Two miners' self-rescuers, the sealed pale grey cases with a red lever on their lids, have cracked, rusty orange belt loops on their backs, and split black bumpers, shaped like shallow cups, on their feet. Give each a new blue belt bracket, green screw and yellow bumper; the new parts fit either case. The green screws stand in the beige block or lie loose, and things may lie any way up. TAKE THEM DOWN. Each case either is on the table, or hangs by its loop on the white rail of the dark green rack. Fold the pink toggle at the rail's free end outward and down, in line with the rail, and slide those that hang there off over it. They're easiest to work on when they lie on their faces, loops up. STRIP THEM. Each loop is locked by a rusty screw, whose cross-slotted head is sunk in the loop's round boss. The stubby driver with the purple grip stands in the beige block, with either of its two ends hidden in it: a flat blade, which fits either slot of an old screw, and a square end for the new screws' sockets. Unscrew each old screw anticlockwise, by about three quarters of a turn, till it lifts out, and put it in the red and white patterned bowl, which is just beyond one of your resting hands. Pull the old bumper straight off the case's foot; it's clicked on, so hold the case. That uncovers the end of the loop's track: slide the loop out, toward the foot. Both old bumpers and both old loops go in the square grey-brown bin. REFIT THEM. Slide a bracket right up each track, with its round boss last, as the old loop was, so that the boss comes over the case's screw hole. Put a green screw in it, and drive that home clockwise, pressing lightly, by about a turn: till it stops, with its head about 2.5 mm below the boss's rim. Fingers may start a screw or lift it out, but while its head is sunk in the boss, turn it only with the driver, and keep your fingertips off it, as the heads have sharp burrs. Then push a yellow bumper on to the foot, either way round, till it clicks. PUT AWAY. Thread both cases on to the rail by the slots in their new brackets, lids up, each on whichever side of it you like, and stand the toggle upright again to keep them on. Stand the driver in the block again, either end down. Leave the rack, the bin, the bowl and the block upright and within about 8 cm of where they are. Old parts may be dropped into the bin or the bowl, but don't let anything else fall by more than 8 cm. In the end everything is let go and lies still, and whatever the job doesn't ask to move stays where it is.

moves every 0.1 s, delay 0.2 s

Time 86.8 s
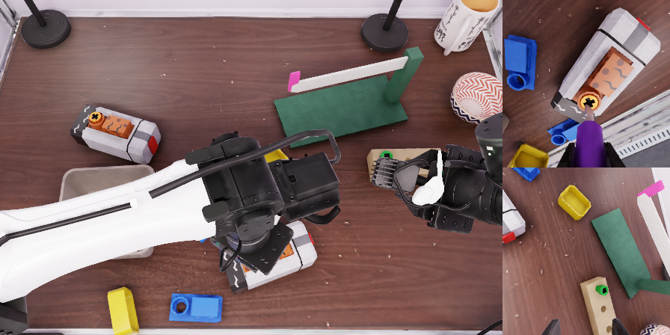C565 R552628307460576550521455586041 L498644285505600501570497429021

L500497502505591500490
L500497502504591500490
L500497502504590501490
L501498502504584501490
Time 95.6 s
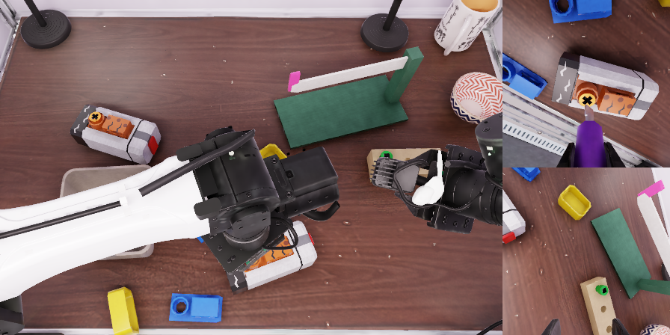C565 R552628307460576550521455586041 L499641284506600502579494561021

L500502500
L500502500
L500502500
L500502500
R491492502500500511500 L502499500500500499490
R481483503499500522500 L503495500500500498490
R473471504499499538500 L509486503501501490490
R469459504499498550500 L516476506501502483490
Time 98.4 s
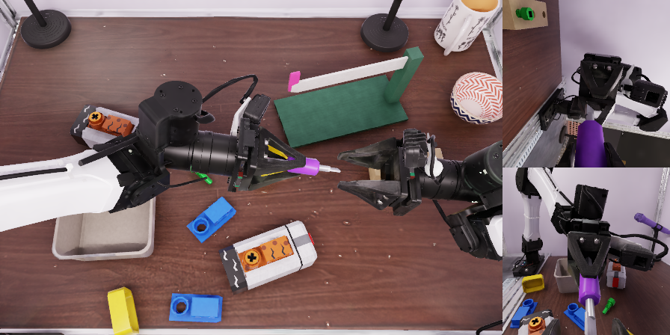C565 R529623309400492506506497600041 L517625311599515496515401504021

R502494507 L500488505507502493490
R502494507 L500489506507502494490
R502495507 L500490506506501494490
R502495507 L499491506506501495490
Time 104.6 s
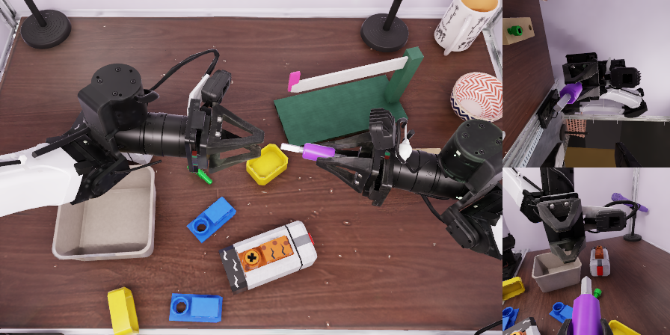C565 R525625317405512529530508595022 L502618314600507496506400495040

R548544507475520466490 L499506496
R547535507477517466490 L500503498
R548531504477515466490 L500502499
R549529503477512465490
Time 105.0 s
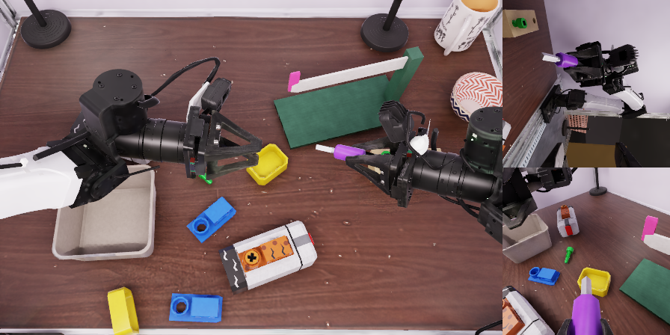C565 R538633321421544543553513584022 L502620312599508493508400496040

R549528501476511465490 L500502501
R549530500475508464490
R549531498473506464490
R549529497471504464490
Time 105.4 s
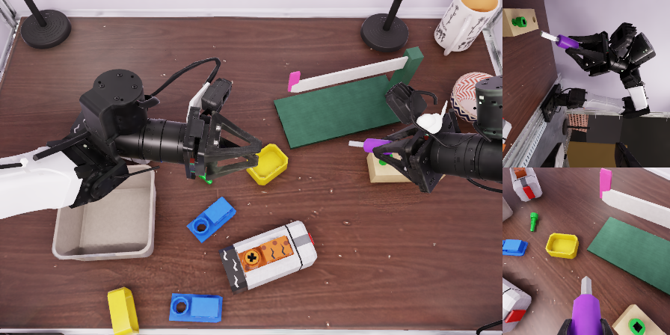C565 R550635325445572543566506574022 L502620312599508493508400496040

R549525497471502465490
R548522498470500466490
R548521497470498467490
R540521501472497472490
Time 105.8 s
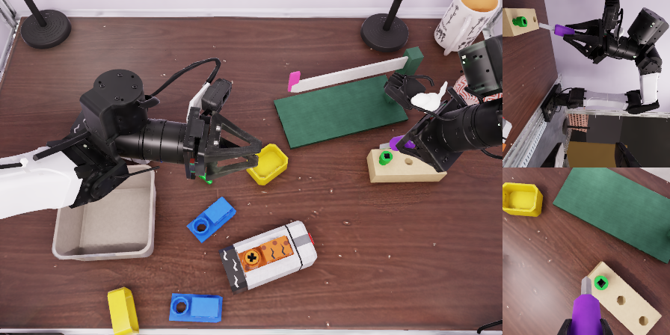C565 R562640329474593527571499571022 L502620312599508493508400496040

R533521503475496476490
R522524503482497484490
R514526503487498491490 L500500501
R510527498491500496490 L499501502499499500500
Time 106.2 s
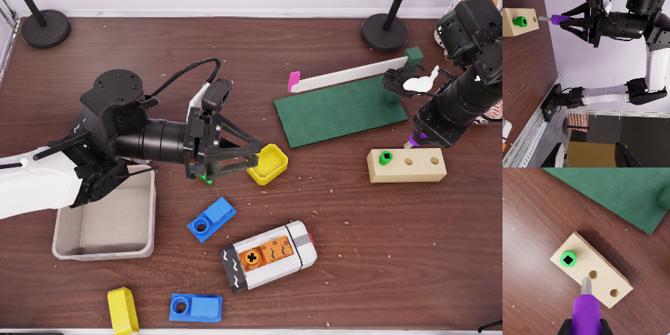C565 R570644335496599509568496573022 L502620312599508493508400496040

R507526498493501498490 L498501503
R507523494493502498490 L498500504
R508523491492502498490 L498501504499498500500
R507521491492502498490 L498500503
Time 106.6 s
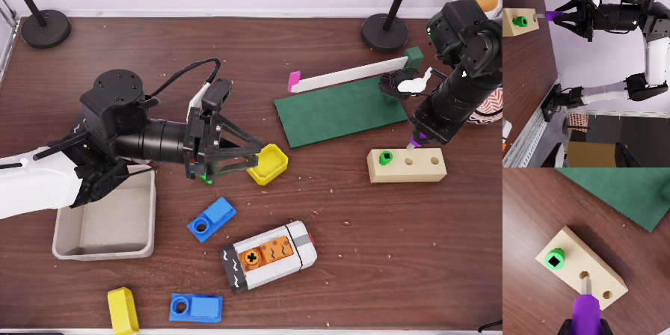C565 R571648336498600507567496574022 L502620312599508493508400496040

R507519492492502499490 L499501503
R506517492493502499490 L499501502
R505517492493502499490 L499500502
R505516491492501499490 L499500502
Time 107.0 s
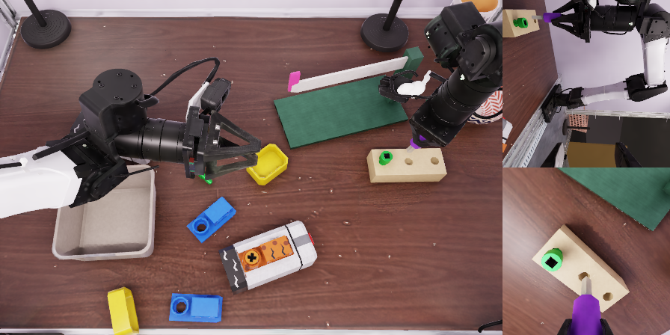C565 R572649336499600506568496574022 L501620313599508493508400496040

R504515491493501499490 L499500502
R504513492493501499490 L499500502
R503509492495501499490 L499499502
R501503495497501500490 L500498502
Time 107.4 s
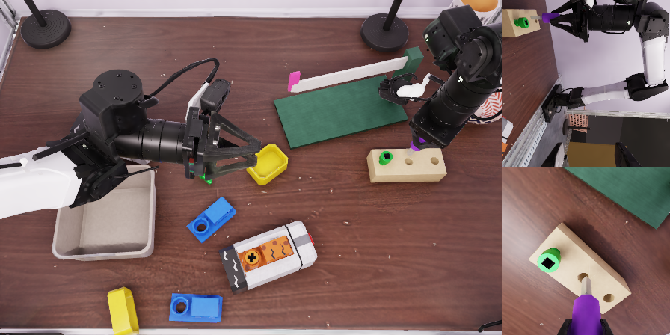C565 R573653335500600503568498573022 L501621313599509494508400496040

R500500497 L500498501
R500499498 L500498501
L500498500
L500498500
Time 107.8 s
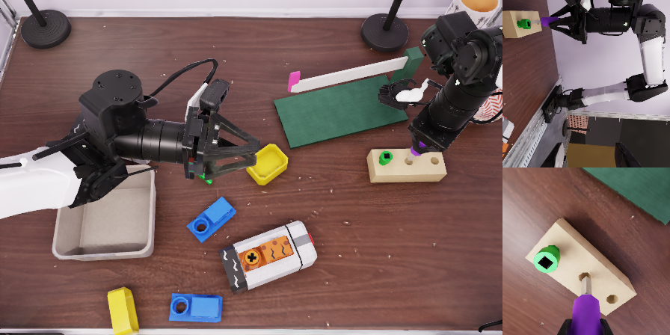C565 R573654335500600501568499573022 L501621313599509495509400497040

L501498500
L501498500
hold
hold
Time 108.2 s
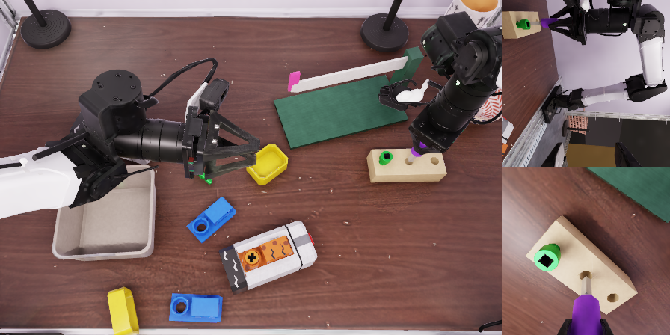C565 R573654334501600501568499573022 L501621313600508495508400497040

hold
R499500501
R499501501
R499502500499500500490
R499504500
R499505501
R499507501498500500490
R499509501497500499490
R499510502497500499490
R499509502
R499506502
R499505502498500500490
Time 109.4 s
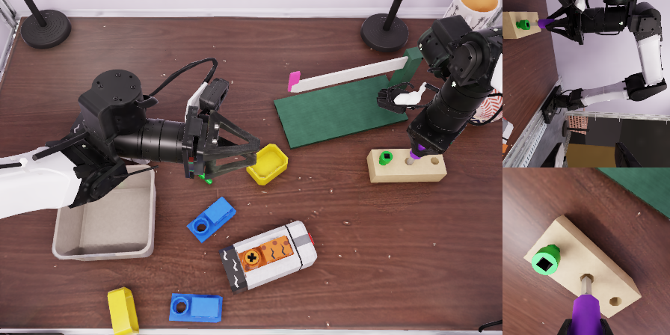C565 R573656334501600498568501573022 L501621313600508495508400497040

R499504502
R500504502
R499502502
R499500502
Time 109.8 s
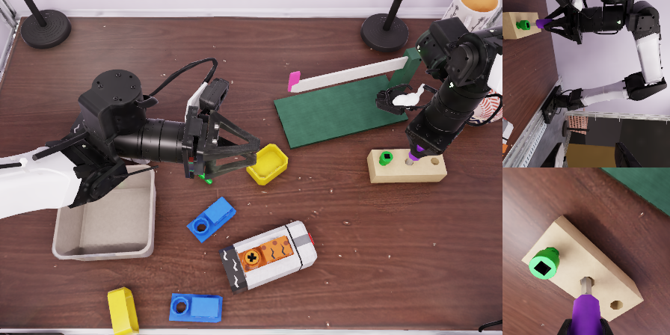C565 R573657334501600497568502573022 L501621313600508495508400497040

R499500502
R499499502
R499498502
R500498502
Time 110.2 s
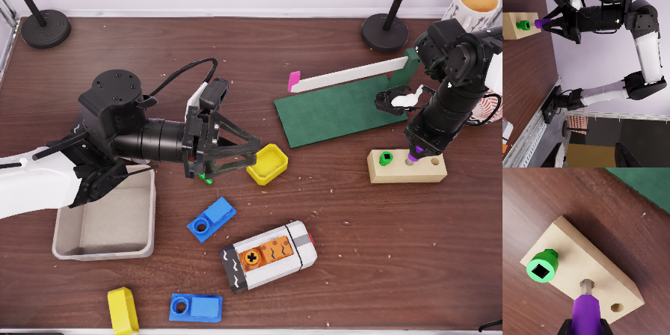C565 R573658334501600496569502573022 L501620313600508495508400497040

R500498502
hold
hold
hold
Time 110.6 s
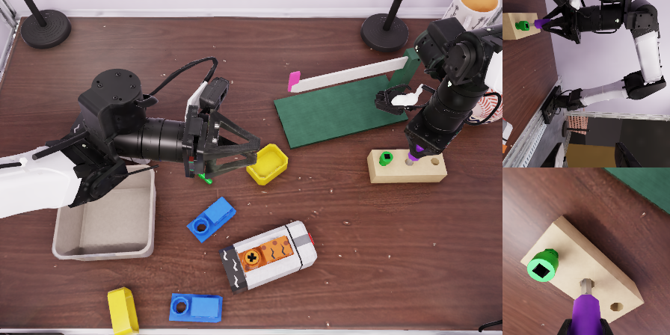C565 R573657334501600496569502573022 L501620313600508495508400497040

hold
R499502503502500500490
R498503505504500500490
R497508506505500500490
R496512504506500500490
R497516500505500500490
R498516498505500500490
R499510497504500500490
R499505496503500500490
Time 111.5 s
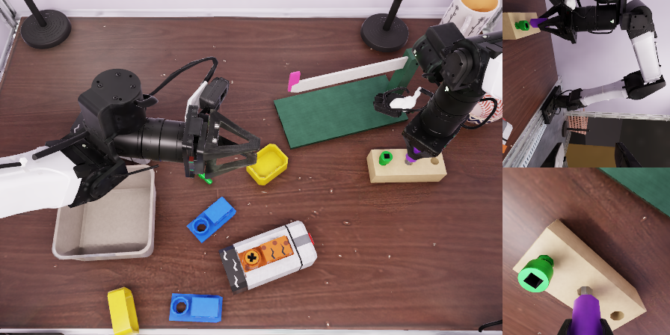C565 R573662335501600497569501573022 L501620313600508495508400497040

R499501497
R499501497
R499501497
R498501497
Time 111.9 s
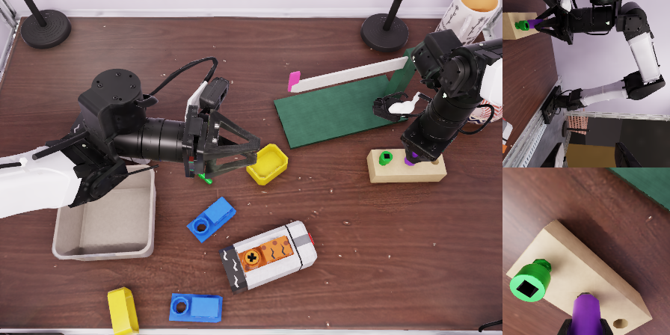C565 R574663334501600498569501573022 L501620313600508495508400497040

R498501497
R499501498
R499501498
R499501498
hold
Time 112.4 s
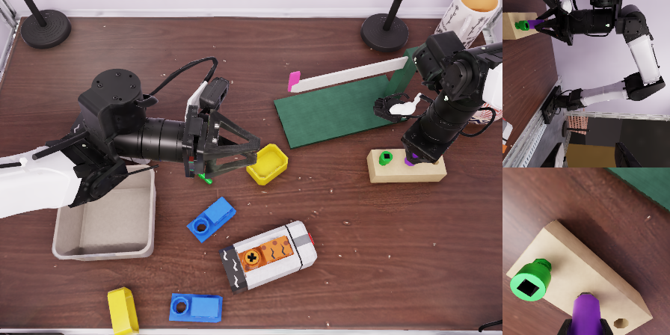C565 R574663334500600500569500572022 L501620313600508495508400497040

hold
hold
hold
hold
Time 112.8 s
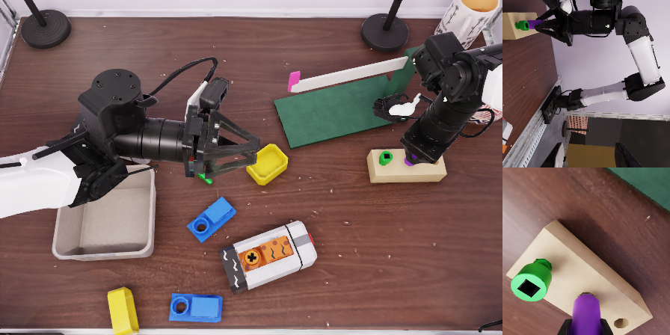C565 R573663334501600501569499572022 L501620313600508495508400497040

R500501499499500500530
R500501499499500500530
R500500498499500500527
R501499498499500499500
R502493496498500499500
R502487493496500499500
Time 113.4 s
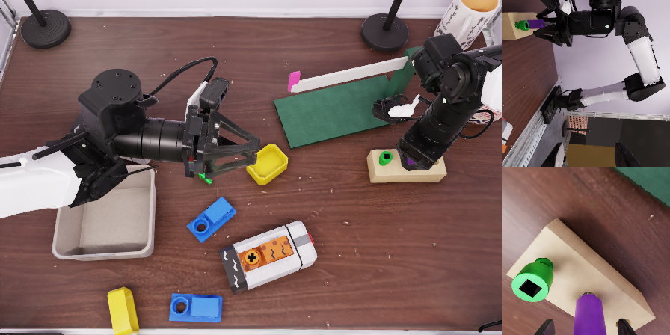C565 R573663333501600500569499573050 L501620313600508495508400497040

R502474492496500499500
R502461494497500499500
R500450498
R500445498
R495436493503497502500
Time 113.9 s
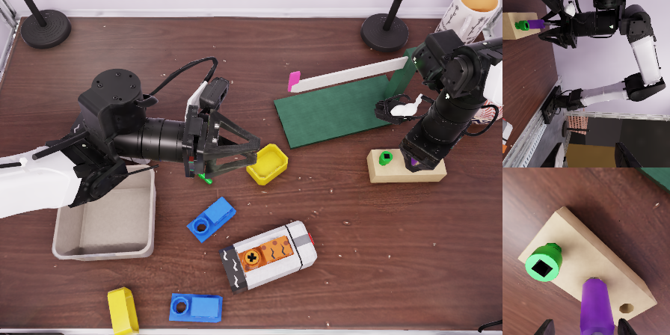C565 R574657332502600496569501573050 L501620313600508495508400497040

R490429489505495503500
R479421483509490505500
R472416479513486507500
R460429470512480508500
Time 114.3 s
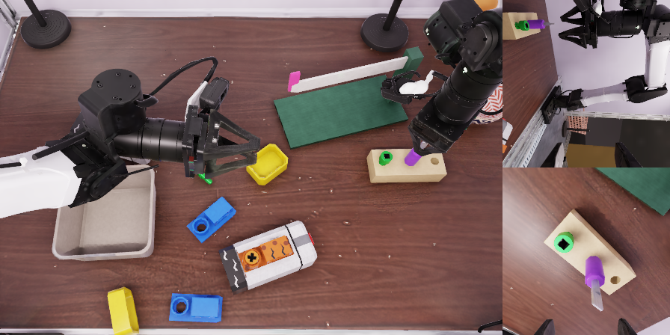C565 R570640332501600501566499575050 L501620313600508495508400497040

R452443463510475508500
R442465454505469507500
R435481449502465506500
R432488447501463506500
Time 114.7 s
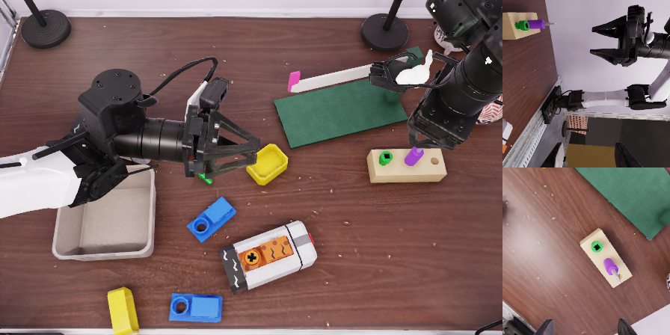C565 R555622321492599512548494588050 L501620313600508495508400497040

R431490445501463506500
R431493449502464507500
R428496454503465508500
R425508467504469510500
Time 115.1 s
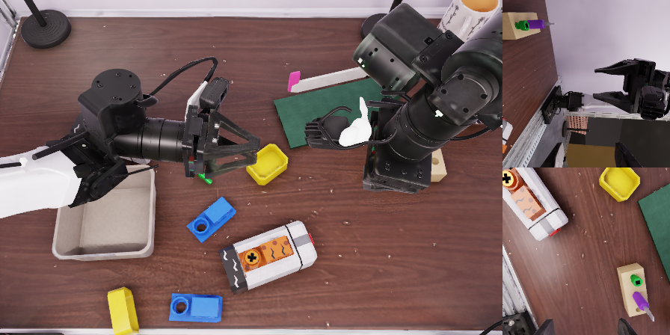C565 R534621302486599506511496599050 L501620313600508495508400497040

R422521477504472512500
R428541487504478511500
R434556492503481510500
R447563494502485507500
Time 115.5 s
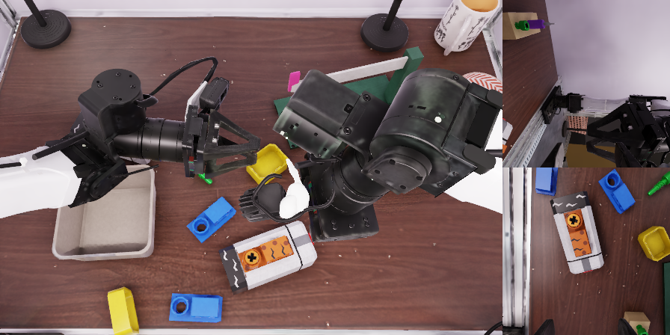C565 R514626289478597502481494598050 L501620313600508495508400497040

R455561496501488505500
R469545497500491503500
R479531498500493502500
R486515500500495503500
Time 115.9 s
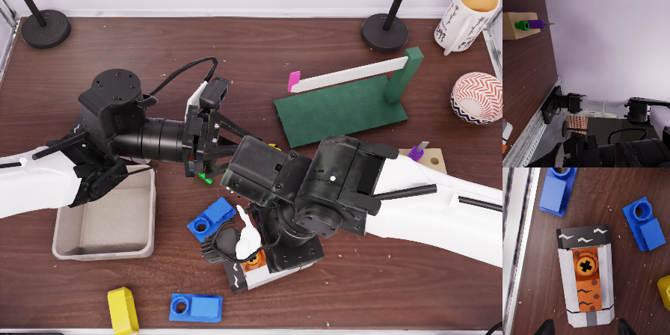C565 R503647285479598498470495595050 L501620313600508495508400497040

R491507501500497503500
R492503501500497502500
R493502501500497502500
R494502501499497501500
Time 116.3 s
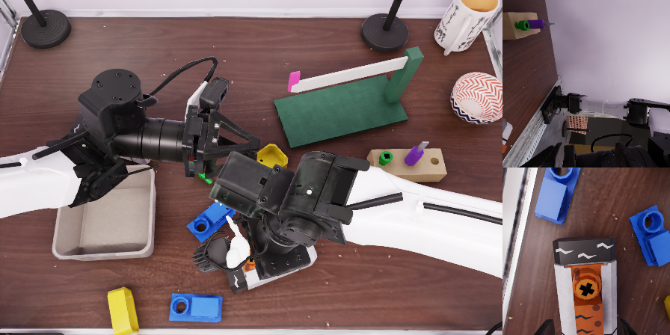C565 R502650285478598498468495595050 L501620313600508495508400497040

R494502501
R494502501
R495499502
R495496502
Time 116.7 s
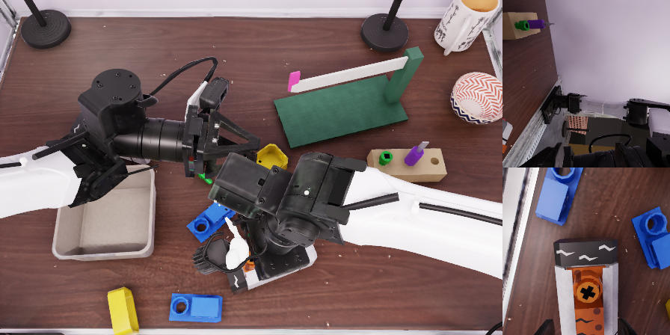C565 R501652285479598497466496594050 L501620313600508495508400497040

R495494503501500503500
R497495502
R499497502
R500498501
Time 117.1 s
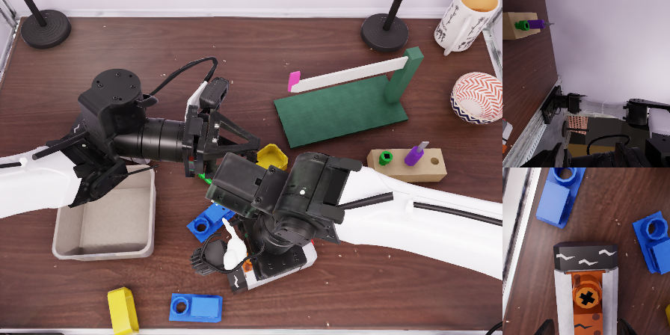C565 R500651285478597497465495594050 L501620313600508495508400497040

R500498500
R501498500
R501498500
R501498500
R501498500
R501498500
R501498500
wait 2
R500501500500501499480
R500503500500501499480
R499508500499500498487
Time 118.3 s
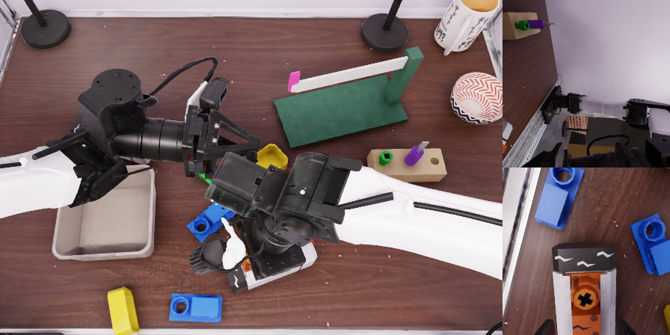C565 R500651285477597497465495594043 L501620313600508495508400497040

R498513500499500497500
R498514500499500496500
R497516500499500496500
R497518500498500495500
R497520499498500495500
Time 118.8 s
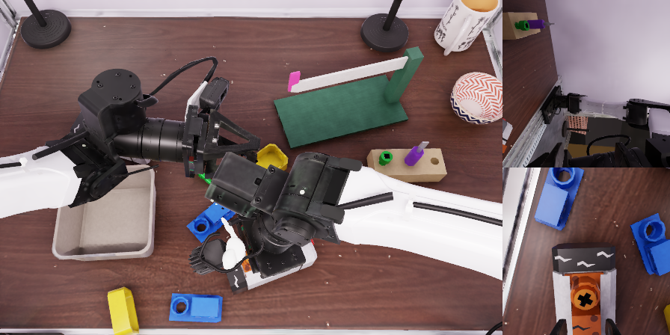C565 R500652285478597497465495594031 L501620313600508495508400497040

R497519499498500495500
R498519498498500495500
R498516498499500496500
R498515498499500496500
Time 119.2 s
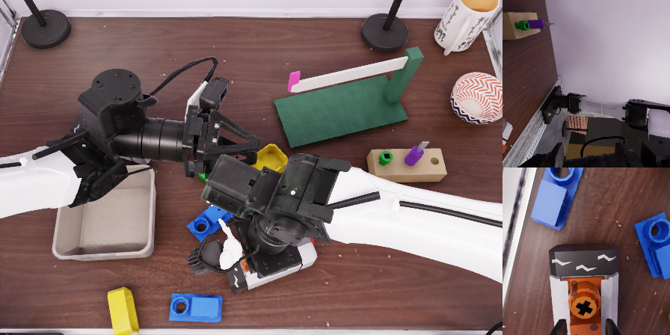C565 R499655285480598496465497594031 L501620313600508495508400497040

R498513498499500497500
R498512499499500497500
R498512499499500497500
R499512499499500497500
R499511498499500497500
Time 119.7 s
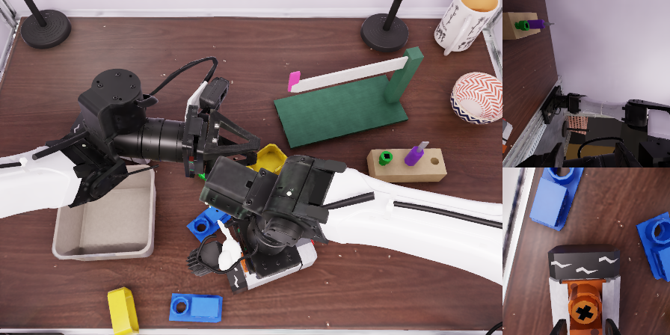C565 R499656285480598495465497594031 L501620313600508495508400497040

R500506499
hold
hold
hold
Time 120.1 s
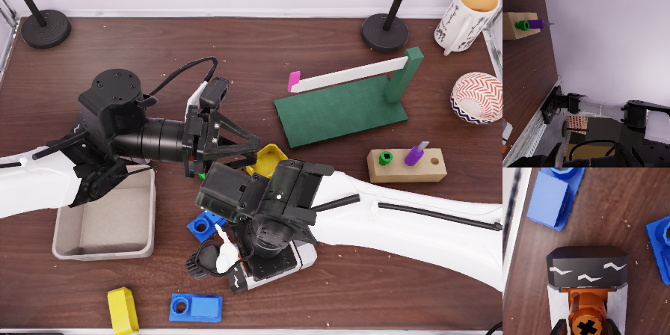C565 R499659285483598494464499593031 L501620313600508495508400497040

hold
hold
R501500500500500499470
R501500500500500499470
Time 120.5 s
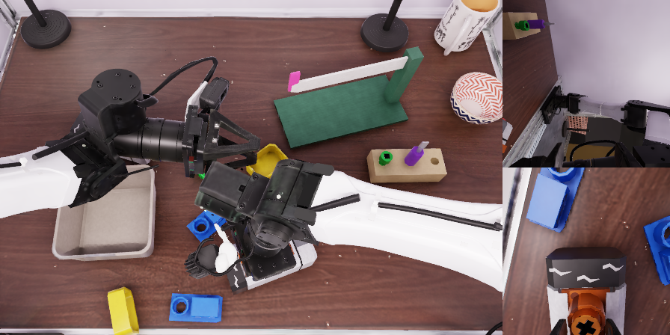C565 R499658285483598494464499593031 L501620313600508495508400497040

R501500500500500499480
R501500500500500500480
R501500500500500500480
hold
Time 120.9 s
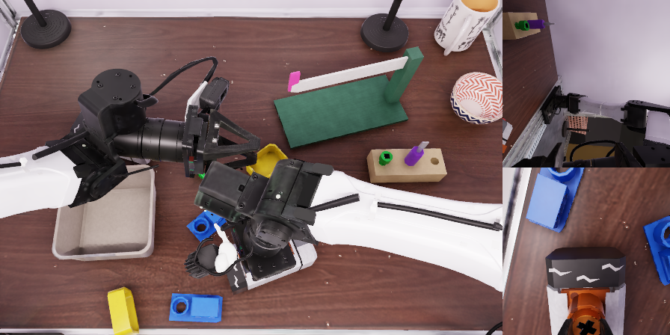C565 R498658285483598494464499593021 L501620313600508495508400497040

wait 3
R502499500
R504497499500500499490
R504493499
R505489498499500498490
R504485498
R504480499
R505479499
R506478498499500498490
R505473498
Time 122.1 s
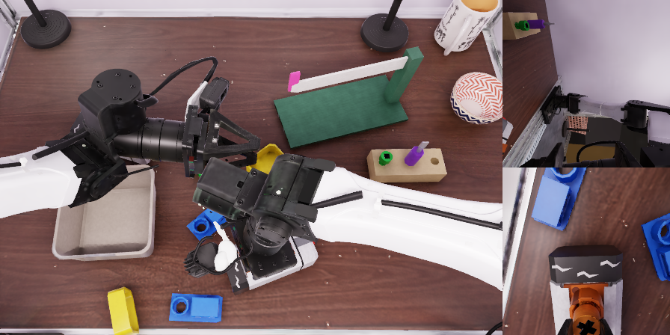C565 R499655285484598494464500593021 L501620313600508495508400497040

R503468499
R502473500501500501490
R500479501
R502488500
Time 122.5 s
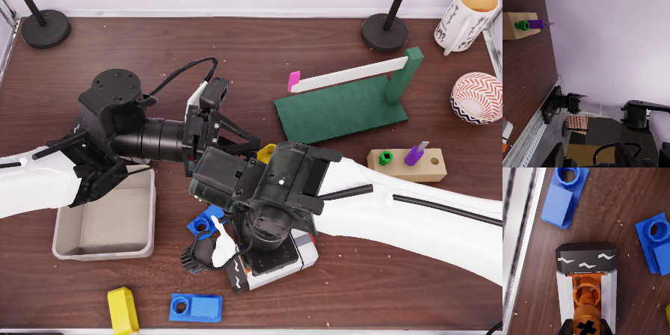C565 R498647285484598494464500593021 L501620313600508495508400497040

R501490500
R501495500
R502497500
R501497500
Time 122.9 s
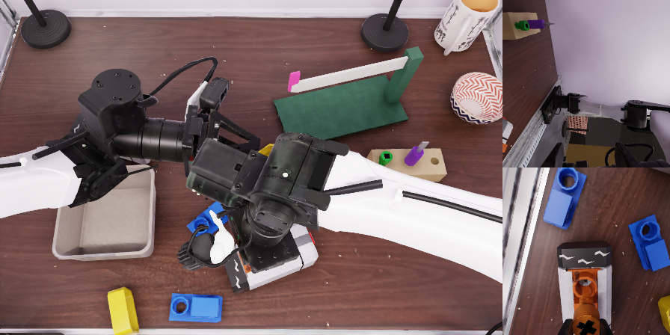C565 R499645285484599494465500593021 L501620313600508495508400497040

R500497500
R500497500
R500497500
R500497500
R500497500
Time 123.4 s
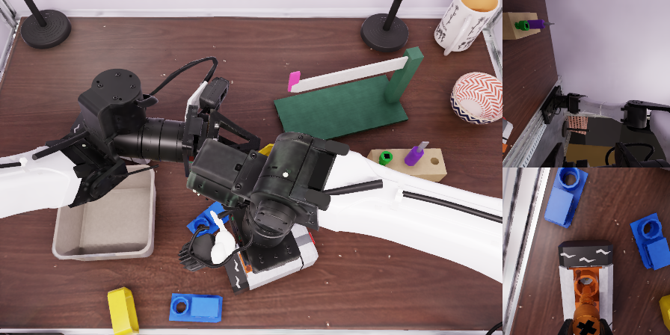C565 R499645285484599494465500593021 L501620313600508495508400497040

R500497501
R499498501
R499498500
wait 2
R504494499
R507489498499500498490
R512478503500502499490
R515468509502504500490
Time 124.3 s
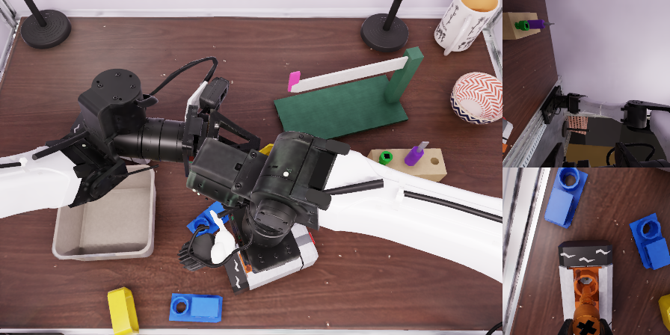C565 R499644285485599494465500593021 L501620313600508495508400497040

R537471519504509501490
R559476529506514501490
R581483535506518499490
R589489537506519497490
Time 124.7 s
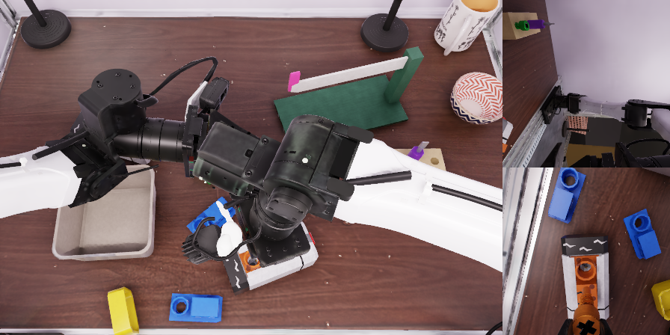C565 R506636288483598497469498595021 L501620313600508495508400497040

R586495536506518496490
R585501534505516495490
R584504535504515494490
R582504537504514494490
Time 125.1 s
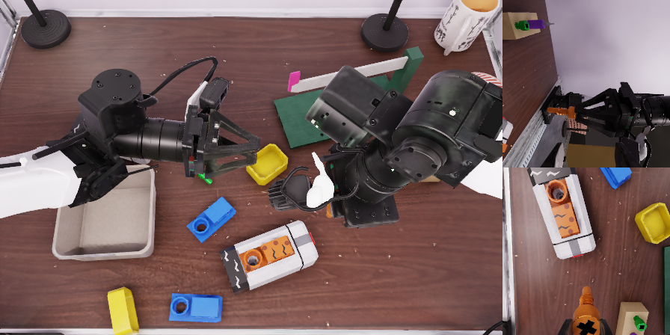C565 R534629300484598507493491599021 L501620313600508495508400497040

R579507542503514494490
R576511546503514493490
R572516551502515493490
R569519556502515493490
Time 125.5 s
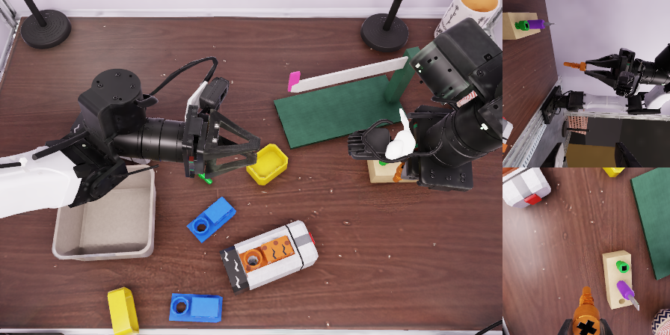C565 R560627314489598516514485598021 L501620313600508495508400497040

R564524562501515493490
R561526570501516493490
R559524573502516494490
R559523572501516494490
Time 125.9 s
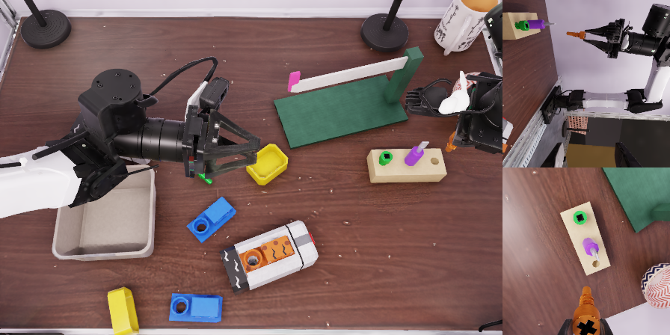C565 R582632331499598518534484593021 L501620313600508495508400497040

R559523570501517494490
R560525570500517494490
R552529564501515494490
R546532559502513495490
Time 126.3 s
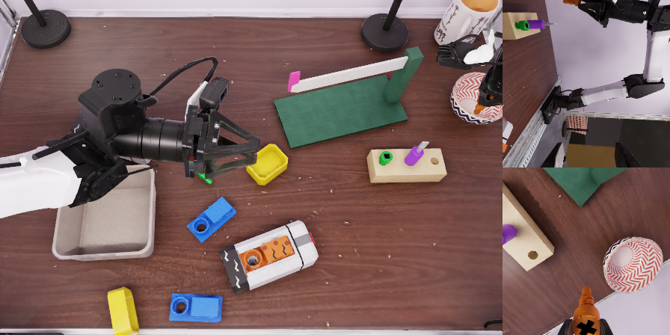C565 R600636354507598520550480584021 L501620313600508495508400497040

R530538541501509497490
R517541532503506498490
R510543517501503499490
R507545509
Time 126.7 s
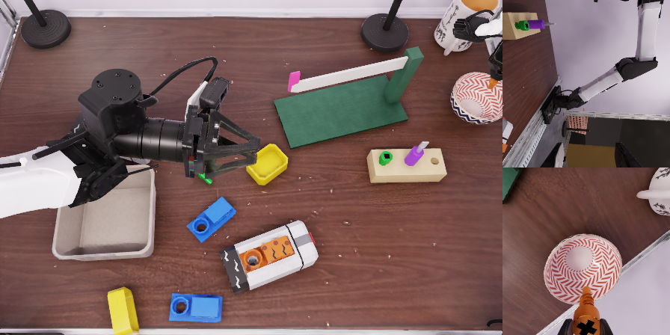C565 R610645369512597521557476578021 L501620313600508495508400497040

R508543500497503500490
R508539495495503500490
R508527498496503500490
R507523499497502500490
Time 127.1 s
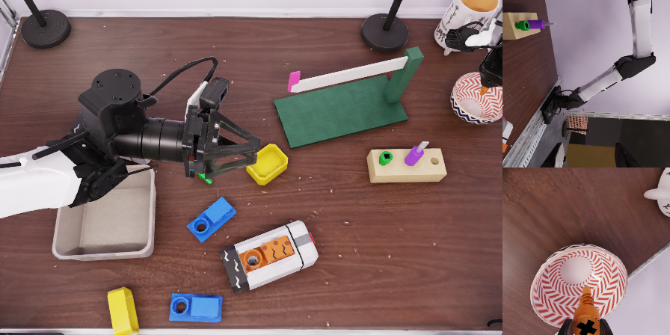C565 R611652370512597521558476578021 L501620313600508495508400497040

R506522498497502500490
R505521498497502500490
R505522497496502500490
R505521497496502500490
